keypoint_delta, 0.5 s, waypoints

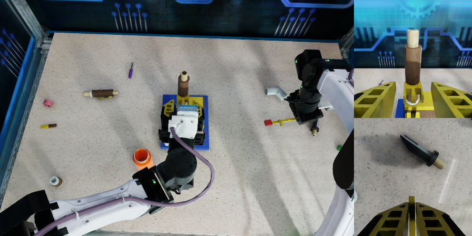R 386 767 363, 20 98 -3, 21 -7 -98, 7. L 17 573 303, 4 0 100, 100 0 -4, 42. Camera 826, 1 90 43, 100 -1 0

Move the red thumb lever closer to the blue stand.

R484504481527492498514496510 L500500500505501499496500500
